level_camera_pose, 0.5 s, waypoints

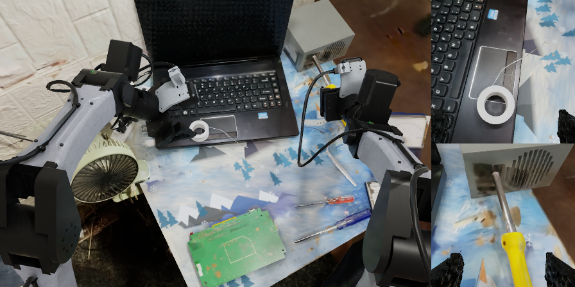R 283 723 480, -5 57 82, 99 -9 12, 62. L -64 698 389, 70 70 14, 24 -4 -97, 83. Camera 815, 0 90 43, 100 0 0
R571681370495557582599491512062 L484674347570570514524496403083

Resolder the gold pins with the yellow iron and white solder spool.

R572680378494548587598487514061 L488677349576565507510500401081
